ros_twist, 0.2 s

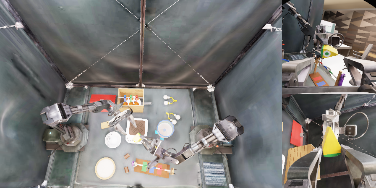R -50 -10 289, 49 87 -3, 22 -9 97, 31. L -1 53 284, -73 -68 9, -64 73 26, 68. Camera -226 7 1233, 43 -1 -90, 2 -100 2

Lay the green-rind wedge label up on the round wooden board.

right_twist: {linear: {x: 0.000, y: 0.000, z: 0.000}, angular: {x: 0.00, y: 0.00, z: 0.00}}
right_gripper: {position: 0.016}
left_twist: {linear: {x: -0.002, y: 0.000, z: 0.001}, angular: {x: 0.00, y: 0.00, z: 0.00}}
left_gripper: {position: 0.069}
